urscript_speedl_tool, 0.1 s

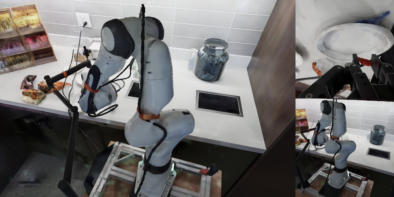R -393 793 788, -52 80 30, -32 14 -94, 27. Camera 877, 0 71 71, 100 0 0

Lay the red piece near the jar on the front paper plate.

speedl(in_tool([0.015, -0.013, 0.045, -0.01, -0.02, 0.01]), a=5)
rq_move(253)
